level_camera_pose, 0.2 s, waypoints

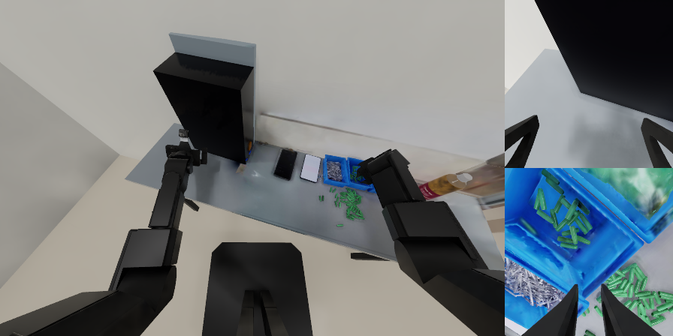R 462 579 286, 5 99 12, 41 9 -91, 22. L -259 509 390, -13 53 84, 98 18 4, 99. Base. Camera 655, 0 86 51, 100 0 0
R615645321505599512541509409022 L435627348487553584598518504099 B500500500

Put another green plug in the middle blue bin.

R610644309505600509535507407023
